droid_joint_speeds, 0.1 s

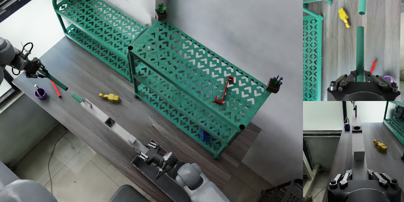R joints 0 64 -69 87 54 -7 -19, 392 227 133, -1 87 -50, 100 1 0, 34. L joints 25 1 19 -57 -2 -37 57, 378 745 220, 33 -9 -94, -94 -1 -33, 18. Camera 155 -40 1320, 34 27 -90, 62 -79 0

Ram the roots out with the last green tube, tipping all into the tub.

[-0.04, -0.02, 0.00, 0.05, -0.02, 0.03, 0.12, 1.00, -0.01, 0.02, -0.01, -0.03, 0.05, -0.09, 0.01, 1.00]
